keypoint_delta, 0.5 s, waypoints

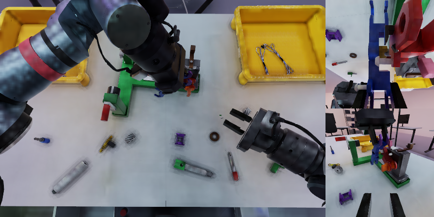R 183 477 119, -80 20 57, 58 -1 81, 24. L 50 435 213, 50 86 -5, 11 0 99, 28. Camera 602, 0 96 29, 100 0 0

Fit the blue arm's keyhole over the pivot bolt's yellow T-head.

R500500500497500496503500503 L501500505497500473503499529
